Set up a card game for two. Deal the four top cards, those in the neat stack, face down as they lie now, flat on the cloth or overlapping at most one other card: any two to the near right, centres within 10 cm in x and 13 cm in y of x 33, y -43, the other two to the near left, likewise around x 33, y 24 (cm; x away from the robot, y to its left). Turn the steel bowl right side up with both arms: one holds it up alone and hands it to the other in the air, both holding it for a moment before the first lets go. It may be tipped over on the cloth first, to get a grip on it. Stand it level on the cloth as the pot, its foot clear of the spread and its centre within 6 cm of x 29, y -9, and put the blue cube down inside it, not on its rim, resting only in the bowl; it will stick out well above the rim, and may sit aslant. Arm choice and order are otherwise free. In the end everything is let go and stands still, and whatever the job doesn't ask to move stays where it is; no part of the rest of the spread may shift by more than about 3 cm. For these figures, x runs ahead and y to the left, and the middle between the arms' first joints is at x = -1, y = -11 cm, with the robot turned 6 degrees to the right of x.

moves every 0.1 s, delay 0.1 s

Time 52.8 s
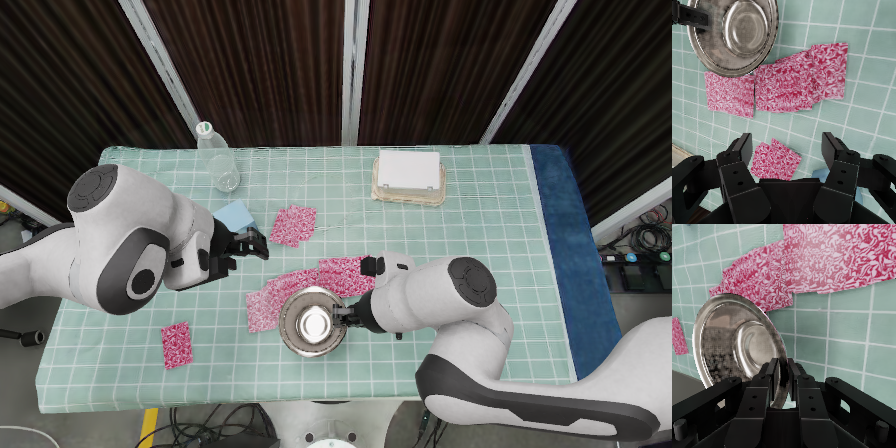C567 R503702281450587500587550499009e617593227 L458685312532594505408533479065e396566219

R505511483 L488507530497489510505
R504514486 L488507530497490510508
R503516488 L487507529497490510505e526498525
R502518489 L487506529497490509508e518503526
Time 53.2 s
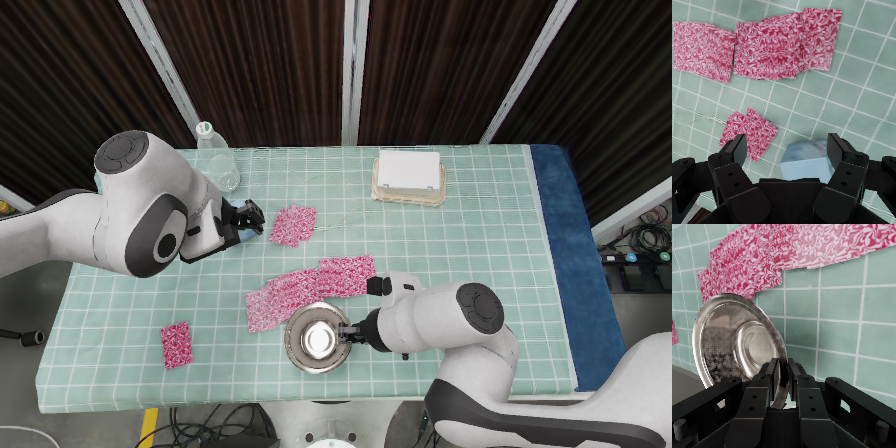C567 R505707275450586500586550499009e616592226 L453688324517598504409518463074e409563228

R502518489 L486506530497490509505
R501511494 L490505518498494506500
R500507497 L494505515498496505500
R500506499 L492507515499494505500
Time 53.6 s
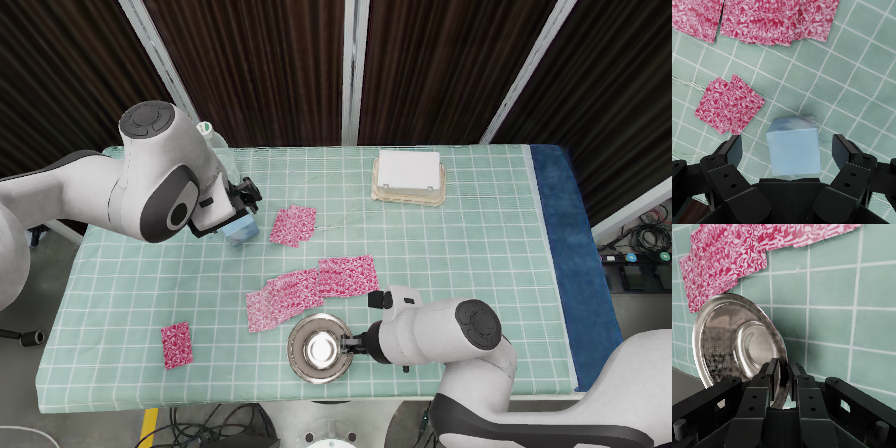C567 R505712272449586500586551499009e614592229 L449689332508600503412508454079e413565237

R501508498 L490508519499494505500
R500505499 L497505512499497503500
R500503501 L496504507499499502506
R500502501 L495504507499498502506
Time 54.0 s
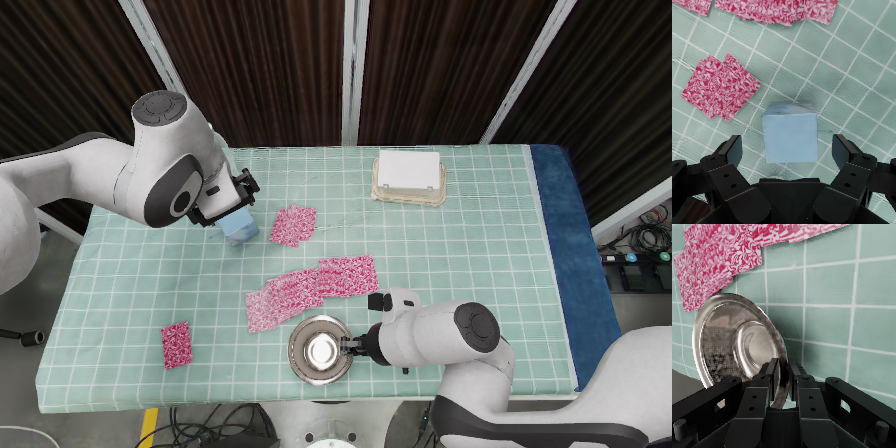C567 R506714271449586500586551499009e613592231 L446692337503600502414503449081e412567241

R499503499 L495506509
R499502499 L497506508499499502500
R500503500 L497504507
R500502501 L497503506500498502500
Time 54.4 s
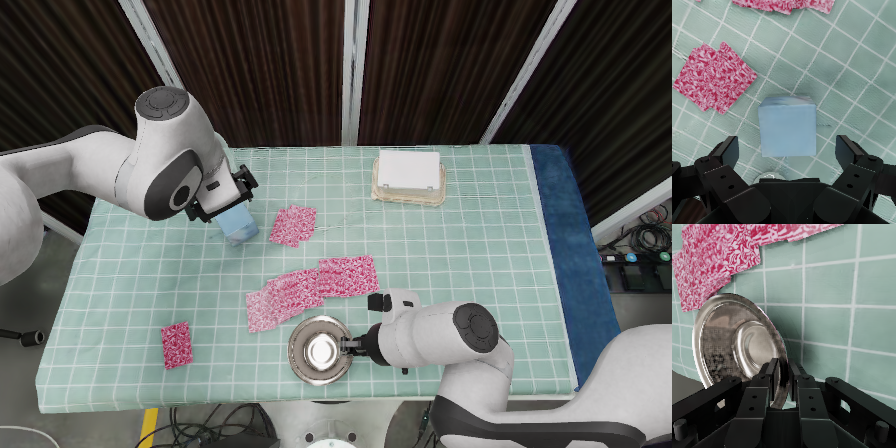C567 R506715271450586500586550499009e613593232 L444693340500600501415501448085e411569244

R500502500 L497504507
R499502500 L497504505
L499502503
hold
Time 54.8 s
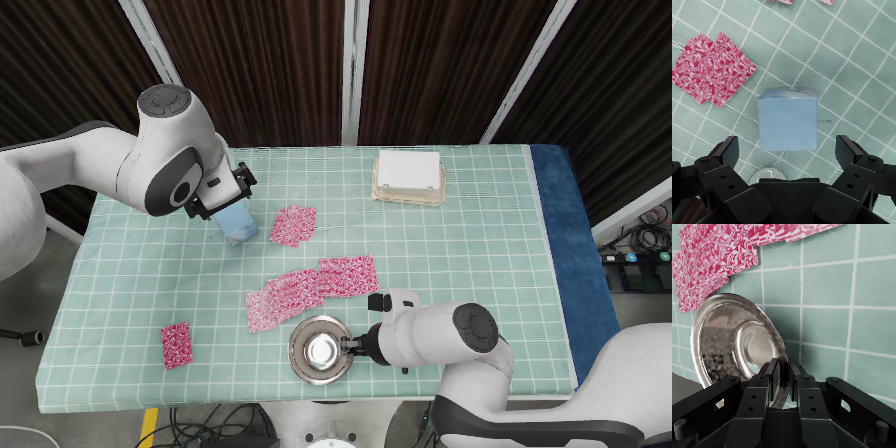C567 R506716271450586500586550499009e612593232 L443694342500600501416501446085e410570246

hold
hold
hold
R500500500501500500538 L500505501
R500500500501500500538 L499511501500499501500
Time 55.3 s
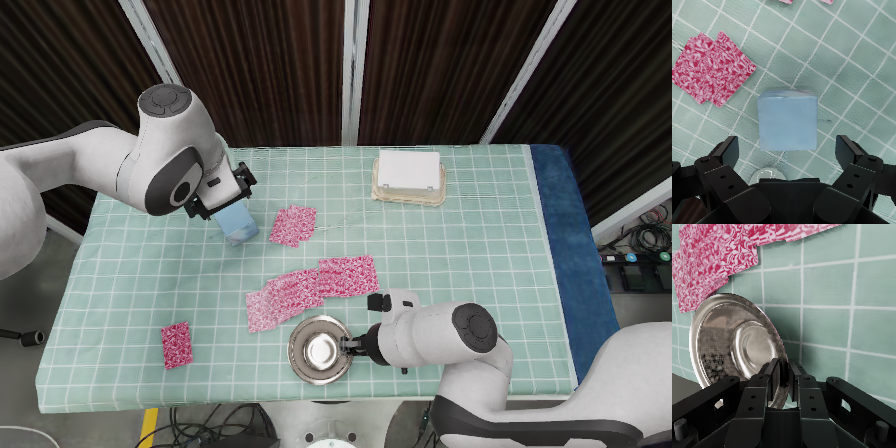C567 R505716271449586501586551499011e612593233 L443695342499600501416500446085e410571246

R500500500500500500536 L500515501
R500500499499500500527 L501515501
R504494500500500500519 L500513501
R507487500500500500511 L499513501
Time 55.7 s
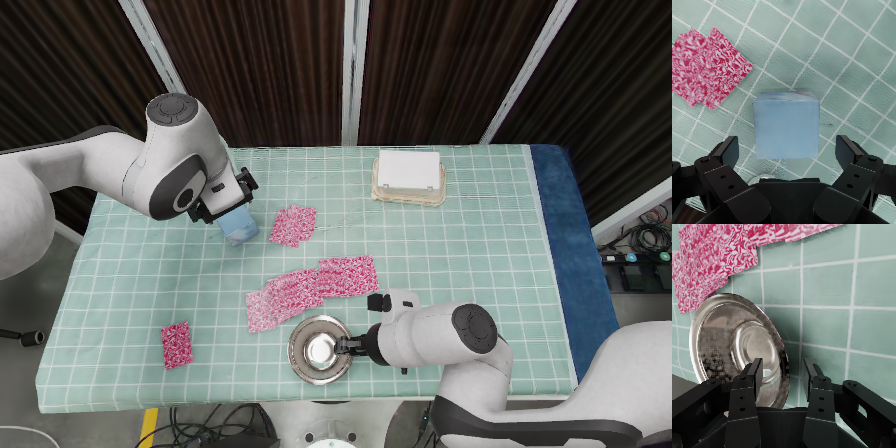C567 R505715272449586501586551499044e613592230 L443700342499600501416499446085e409573249

R516478499 L500512502
R521472498 L500510502
R519473498 L501507502
R519478497 L501508501
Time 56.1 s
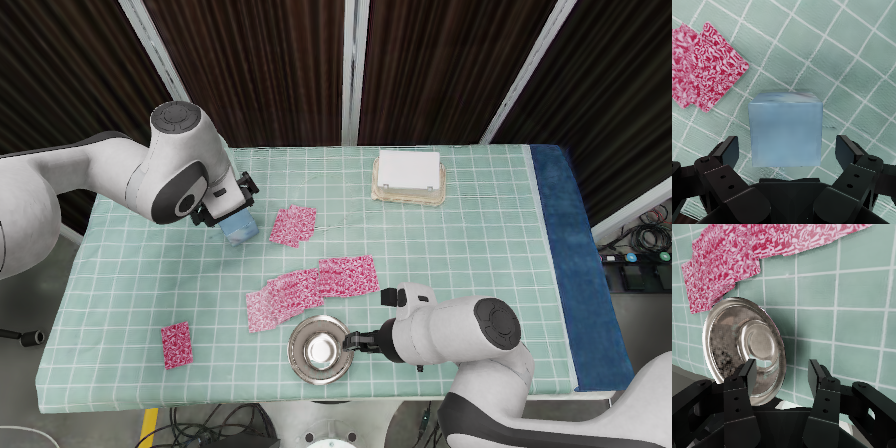C567 R513706272450587501587550498047e620590217 L443704342499600501416499446085e408575251

R520482499 L501510501
R525481501 L500511501
R526481500 L500511501
R525482499e516514456 L500510502
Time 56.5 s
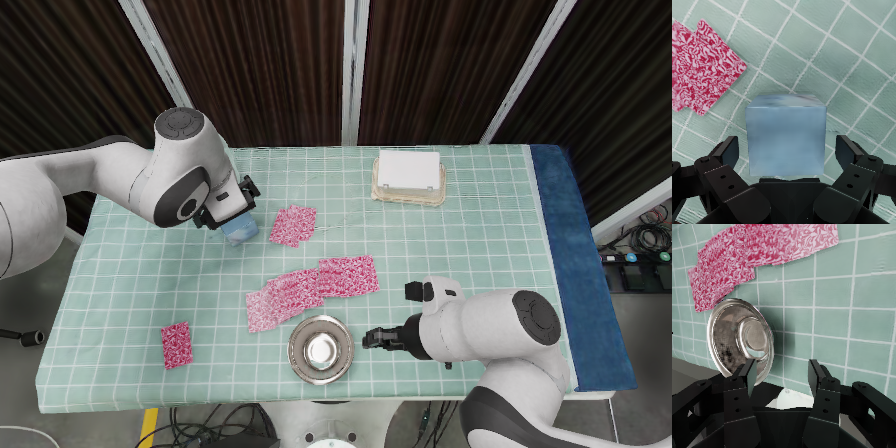C567 R522698273450586501586550498047e627592200 L442708342499600501416499446085e408577253

R524482500e513515459 L501510502
R524481500 L501511502
R525481500 L501511501e493509506
R514489499 L500507501e494506504
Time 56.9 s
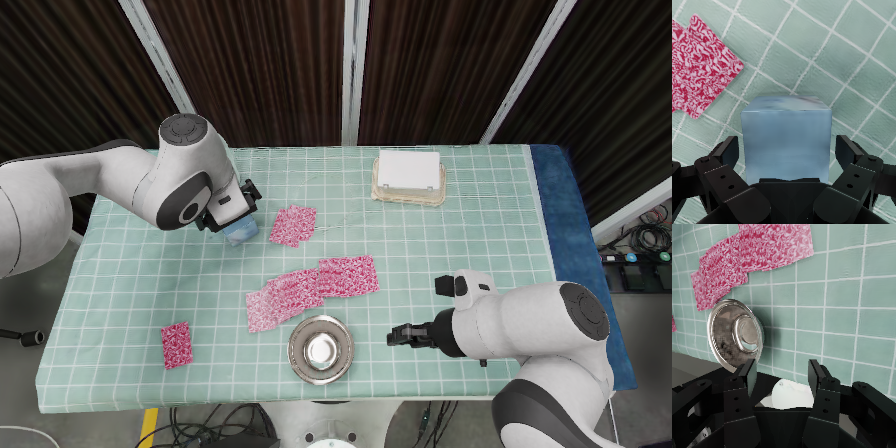C567 R533691273450586501586550498047e631597185 L443712342499600501416499446085e407579255

R512491500 L500502501
R511491500
R516488501
R511493499
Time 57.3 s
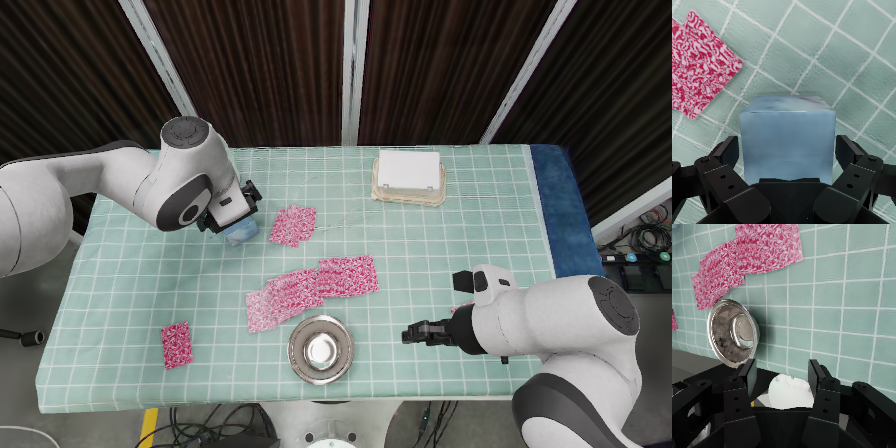C567 R539687274450587501587550498047e631599179 L443713342499600501416500445085e406580255

R506495498
R504495500e503508494
R508493501e503510491
R508495500
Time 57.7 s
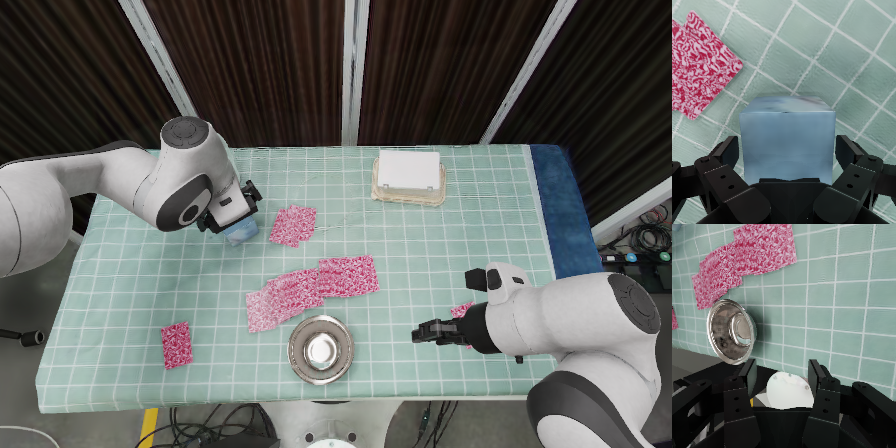C567 R541685274450586501586550498047e632601174 L443713342499600501416500445085e406580255

R507496499
R505496499
R505495500
R505496500
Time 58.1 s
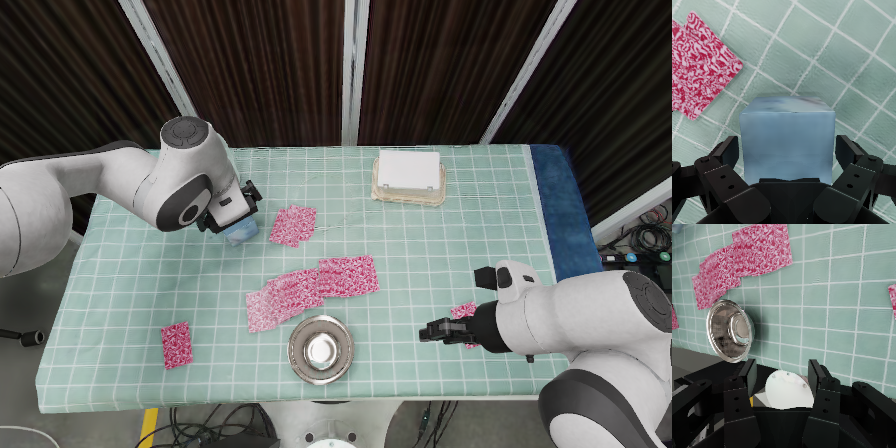C567 R544683274450586501586550498047e632603172 L443713342499600501416500445085e406580255

R502498500
hold
hold
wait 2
L500500500500499500460
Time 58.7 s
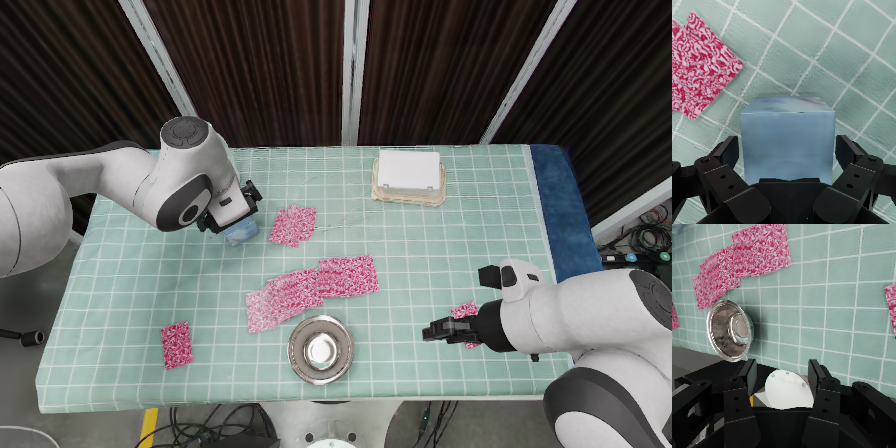C567 R544683274450586501586550499047e632603171 L443713342499600501416500445085e406580255

L500500500500499500460
L500500500500500500460
L500500500500500500470
L500501500500500500475
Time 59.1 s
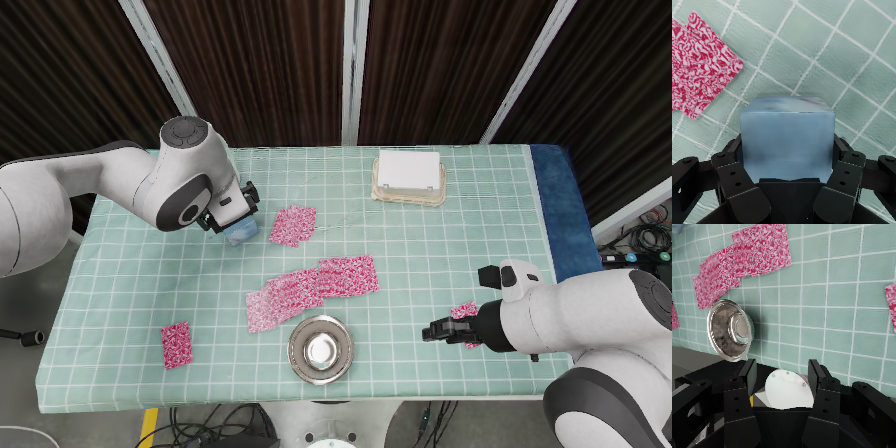C567 R544683274450586501586550499047e632603171 L443712342499600501416500445067e406579255

L500501500500500500475
L501491498500500500475
L503481497
L507473488
L511474481
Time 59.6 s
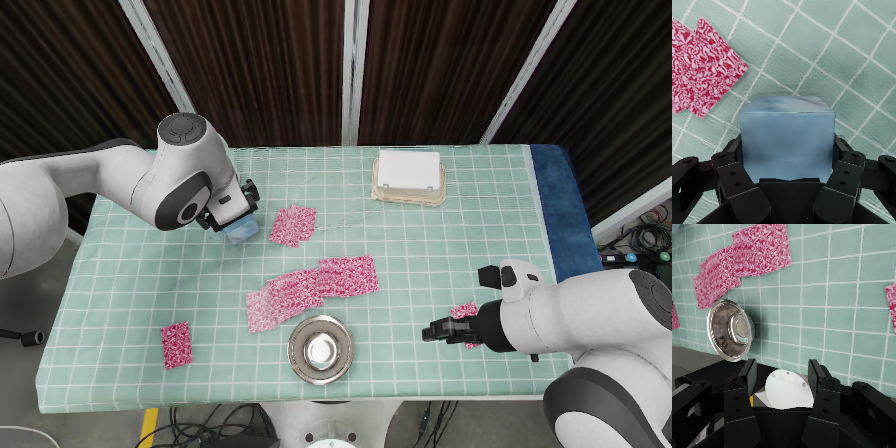C567 R544683274450586501586550499047e632603171 L444706341499600501416500445067e408576251

L515478476
L515479478
L515482477
L517486474
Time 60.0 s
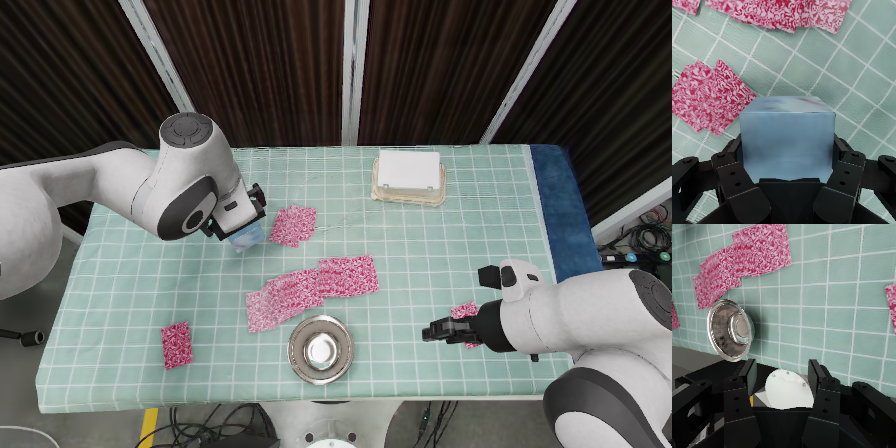C567 R544683274450586501586550499047e632603171 L450698331499600501416500445067e413568243

L518491473e510487480
L518493473e510488481
L517495473
L518496473
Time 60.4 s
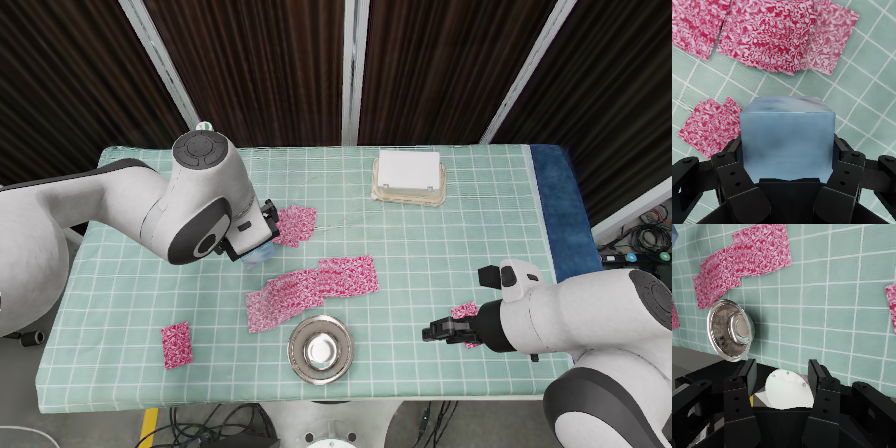C567 R544683274450586501586550499047e632603171 L458695320499600501416500445067e419562235

L519496473
L519496473
L517496473
L517496473
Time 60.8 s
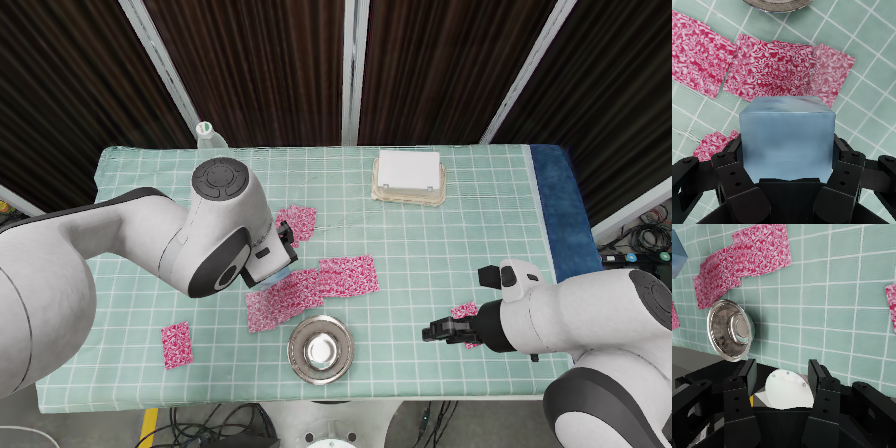C567 R544683274450586501586550499047e632603171 L466694308499600501416500445067e425558227

L519495474
L519495474
L518496473
L518496473
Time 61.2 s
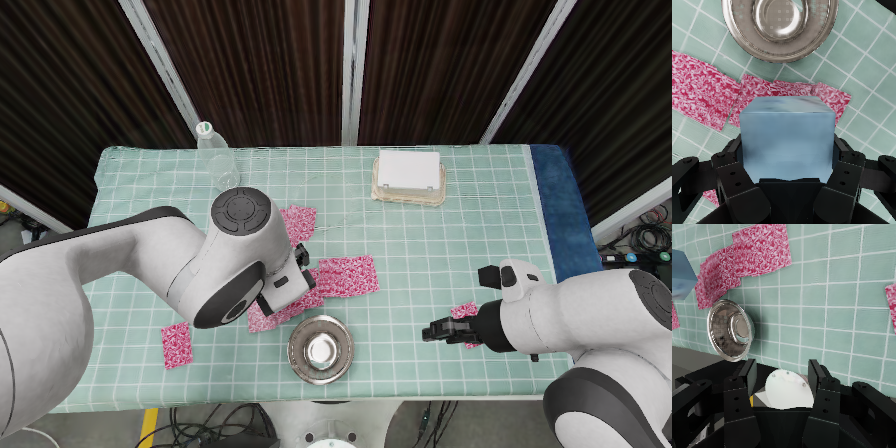C567 R544683274450586501586550499047e632603171 L474693297499600501416500445067e422557222

L519496473
L519495474
L517496474
L518497474
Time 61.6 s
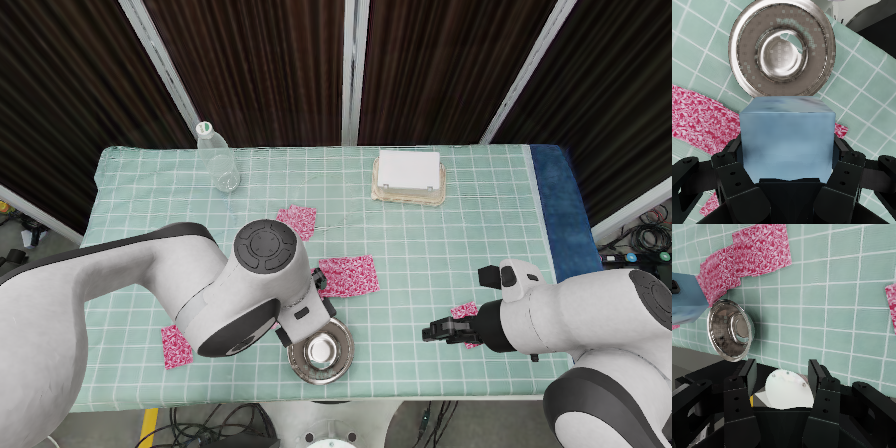C567 R544683274450586501586550499047e632603171 L482692286499600501416500445067e418558220

L516501476
L514503480
L511503485
L507501492
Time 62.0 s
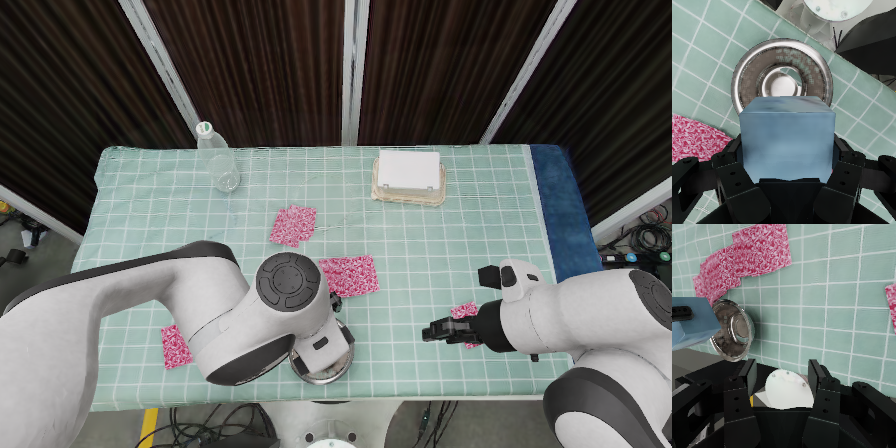C567 R544683274450586501586550499047e632603171 L488693277499600501416500445067e417558219

L505501494
L506502494
L507502492
L506502494
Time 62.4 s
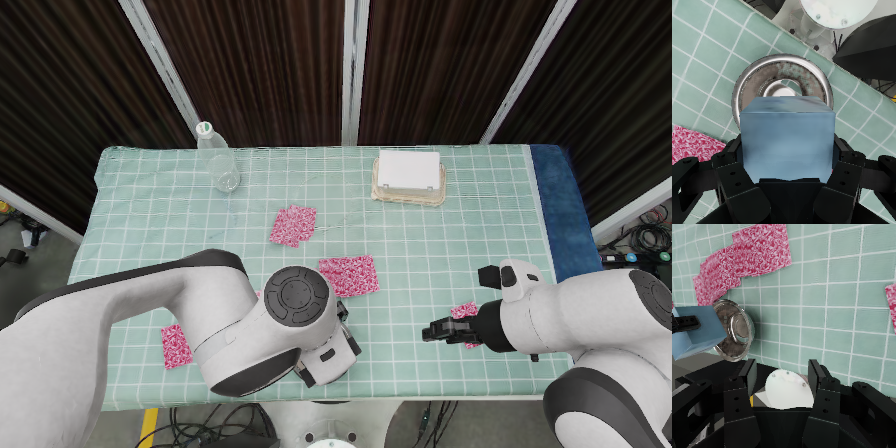C567 R544683274450586501586550499047e632603171 L490694274499600501416500445067e417557219

L504501496
L505502495
L505502495
L505502496
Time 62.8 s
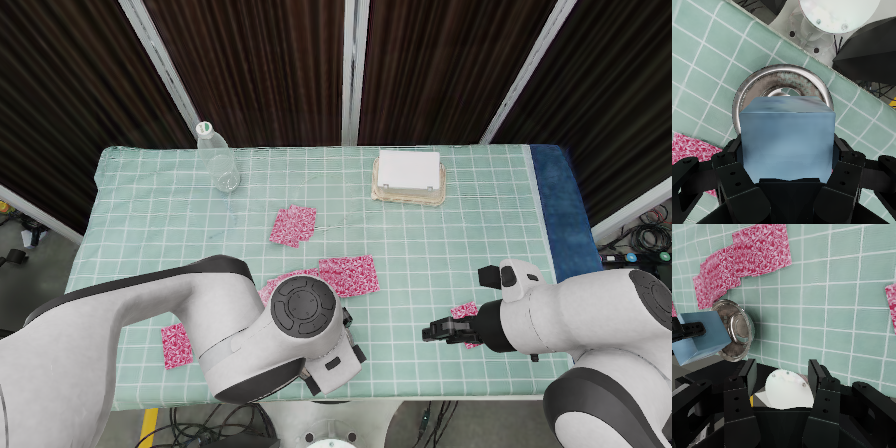C567 R544683274450586501586550499047e632603171 L491694272499600501416500445067e418557219

L503501498
hold
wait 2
L502507503
L502513505
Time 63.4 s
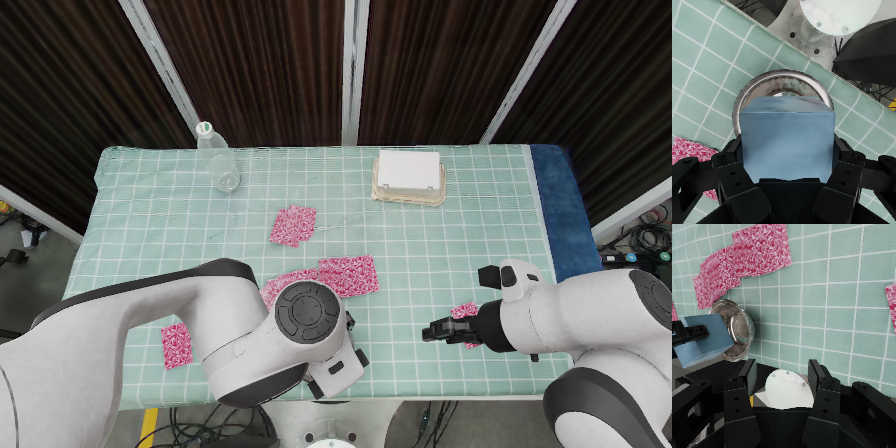C567 R544683274450586501586550499047e632603171 L492695271499600501416500445067e421557219

L502515505
L502512503
L501508501
L500508502
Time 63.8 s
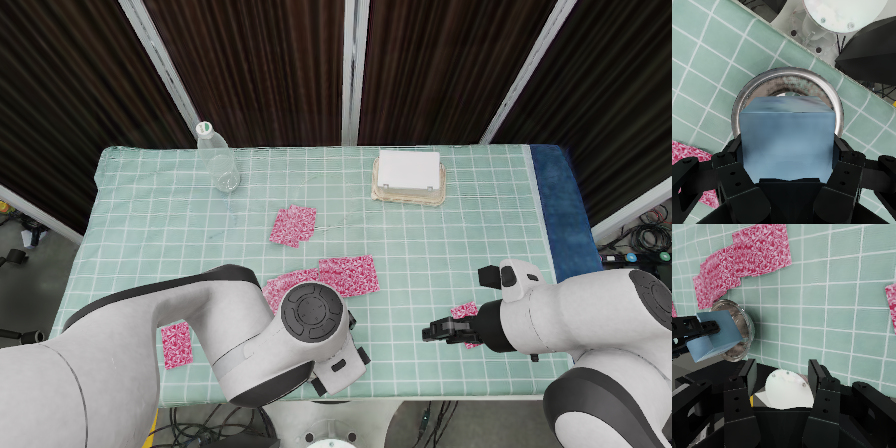C567 R544683274450586501586550499047e632603171 L493701272499600501416500445067e430556221

L501508501
L501508500
L500507500
L500506500
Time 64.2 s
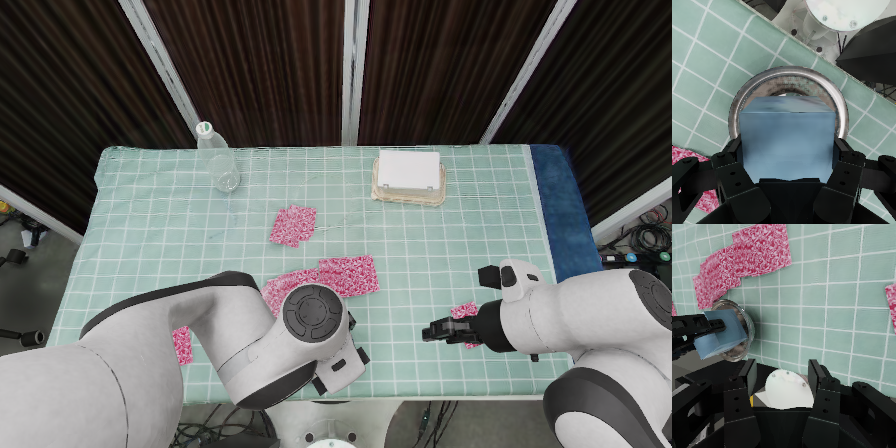C567 R544683274450586501586550499047e632603171 L493704272499600501416500445067e435556221

L500503501
hold
hold
hold
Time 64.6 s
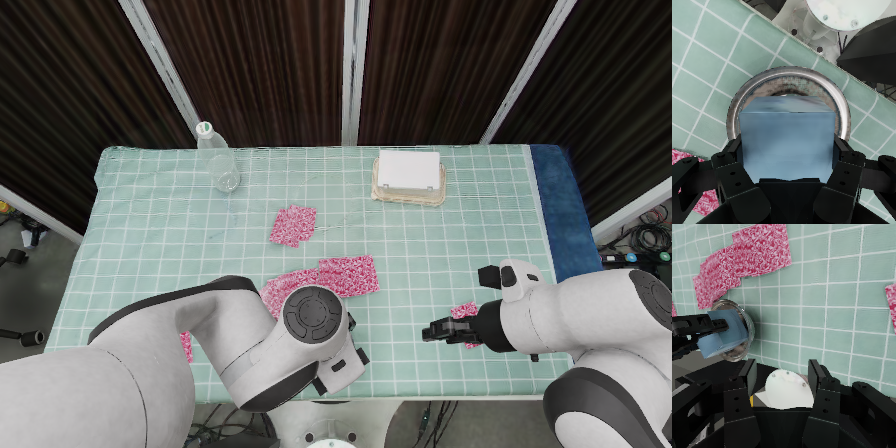C567 R544683274450586501586550499047e632603171 L493704273499600501416500445067e437556221

hold
L500500500499500500518
L500500500499500500518
L500500500500500500518
L500500500500500500511
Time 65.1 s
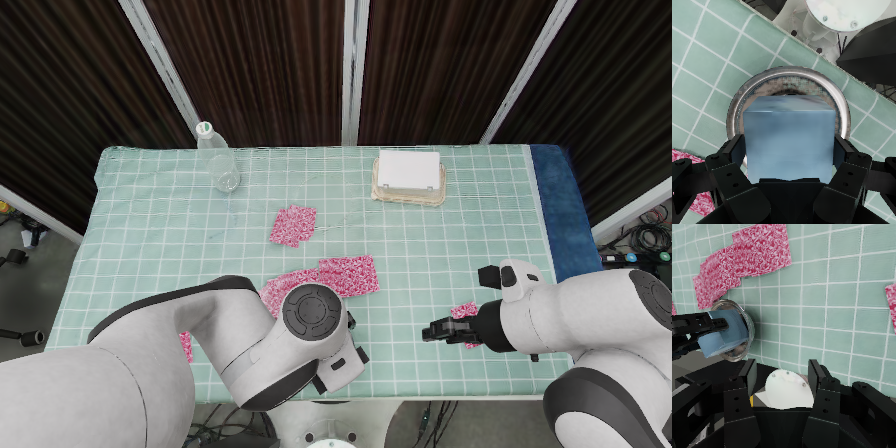C567 R544683274450586501586550499047e632603171 L493704273499600501416500445083e436556221

L500492500
L500484499
L498465500
L496452501
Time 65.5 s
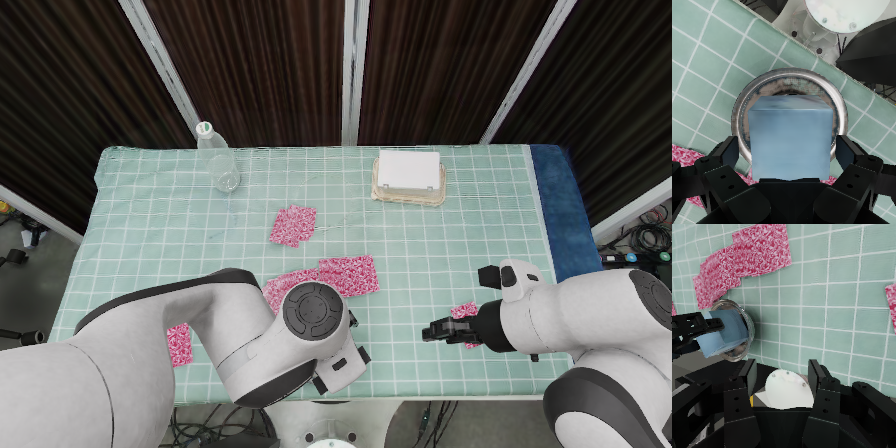C567 R544683274450586501586550499047e632603171 L493698272499600500416500445085e425557220

L491453501
L485463499
L481476498
L480476499
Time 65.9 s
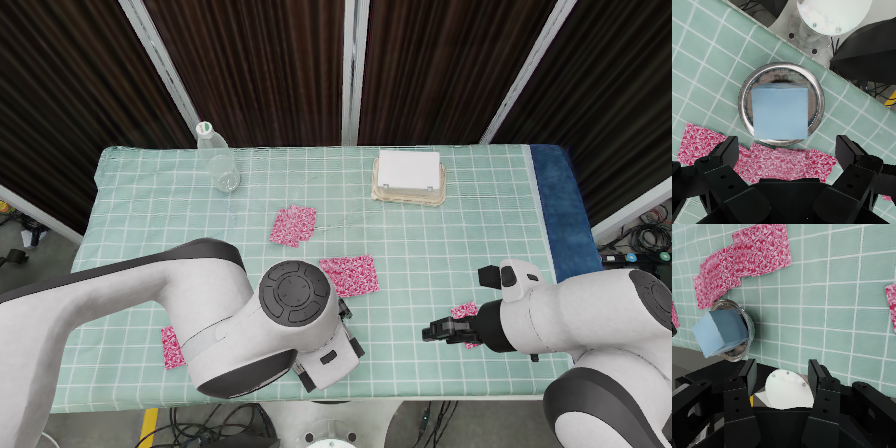C567 R544683274450586501586550499047e632603171 L488681273499600500416500445085e402562214

L477477499
L477477498
L487487498e485508484
L496496499e499500493
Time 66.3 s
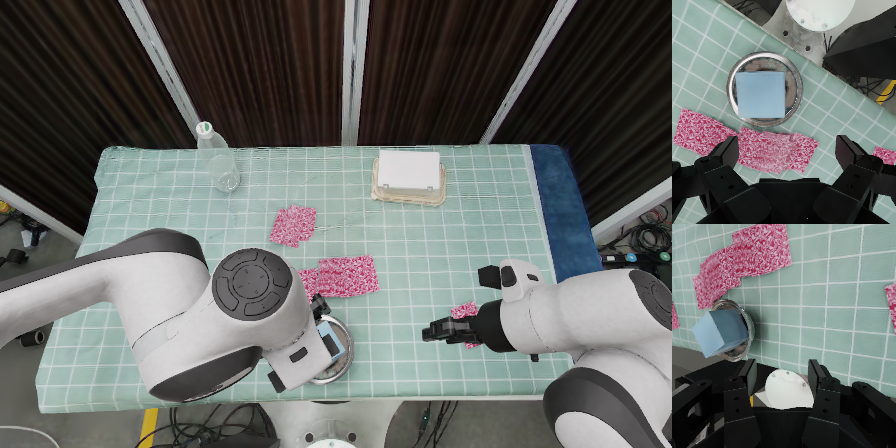C567 R544683274450586501586550499047e632603171 L480672273500600501417500445085e391567208

L502503499
L502501500
hold
hold
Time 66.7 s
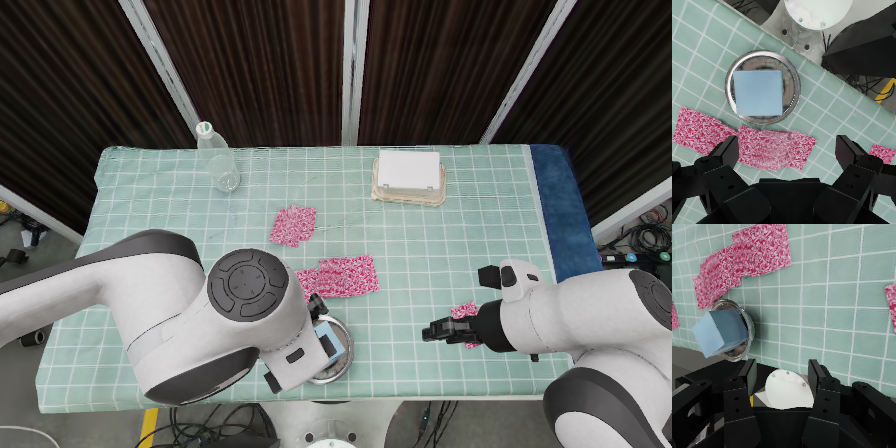C567 R544683274450586501586550499047e632603171 L480673273499600501417500445085e391567206

hold
hold
hold
hold
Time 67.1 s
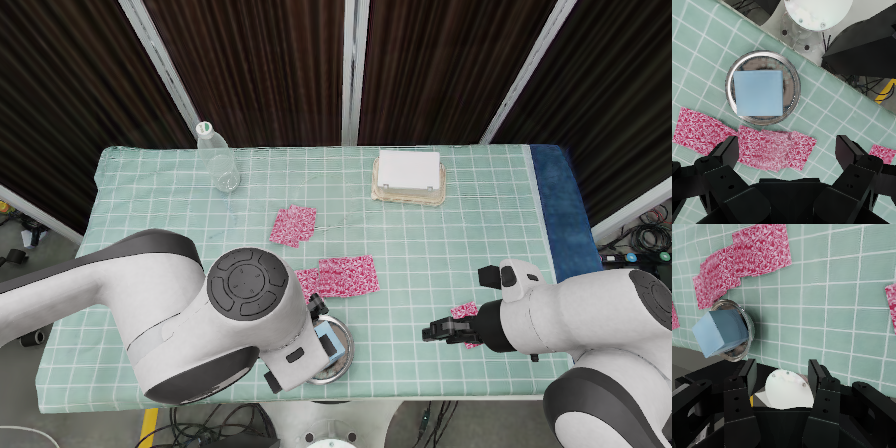C567 R544683274450586501586550499047e632603171 L480673273499600501416500445085e391567206

hold
hold
hold
hold
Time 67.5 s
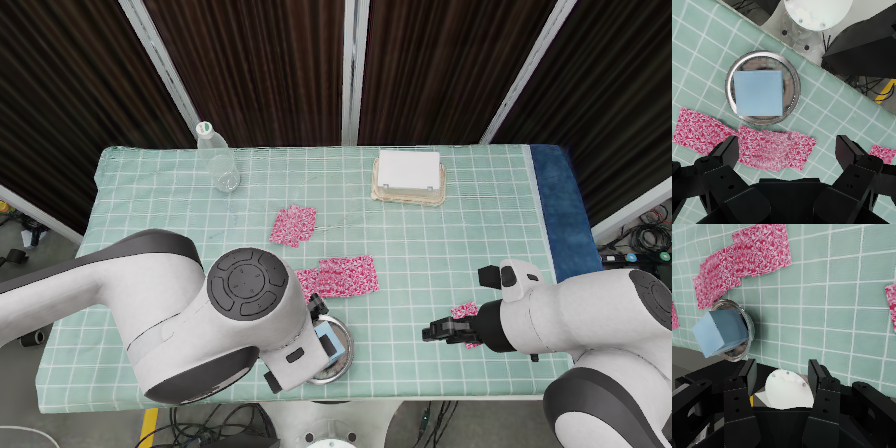C567 R544683274450586501586550499047e632603171 L480673273499600500416500445085e391567206

hold
hold
hold
hold
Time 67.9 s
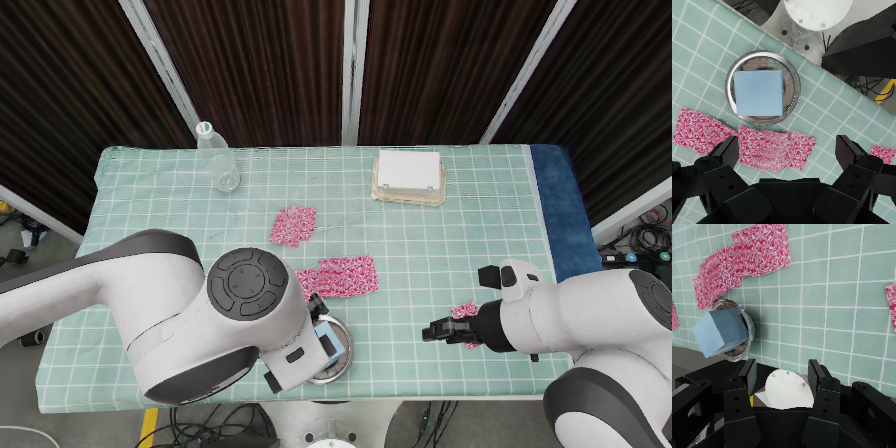C567 R544683274450586501586550499047e632603171 L480673273499600500416500445085e391567206

done
